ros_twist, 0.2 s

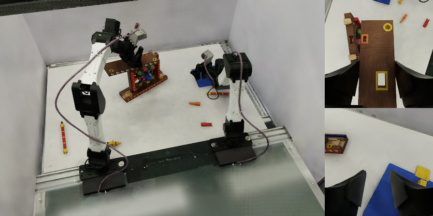R 473 -274 70, 86 48 -18, 48 -87 0, 49. L 354 65 311, 24 -75 -62, -95 -30 0, 69. Camera -595 162 1148, 61 -14 -78, -22 -98 0

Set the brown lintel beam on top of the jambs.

right_twist: {linear: {x: 0.017, y: 0.037, z: 0.047}, angular: {x: 0.00, y: -0.01, z: -0.06}}
right_gripper: {position: 0.050}
left_twist: {linear: {x: 0.046, y: -0.214, z: -0.129}, angular: {x: -0.24, y: 0.06, z: 0.11}}
left_gripper: {position: 0.028}
